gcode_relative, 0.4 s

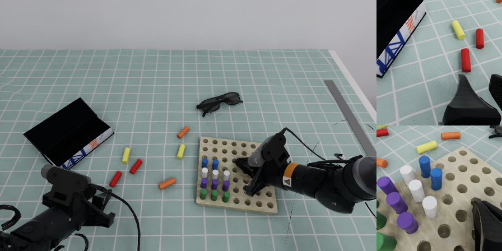R 331 -114 25, 58 60 -55, 71 -70 -1, 0. L 249 212 44, 72 -26 -64, -32 -95 2, 30. Camera 25 32 554, 63 -2 -78, -2 -100 2

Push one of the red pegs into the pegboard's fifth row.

T1 G91 G1 X0.0 Y-0.2 Z0.0
T2 G91 G1 X0.0 Y2.1 Z0.1 A-0.1 B0.2 C0.5 S30.8
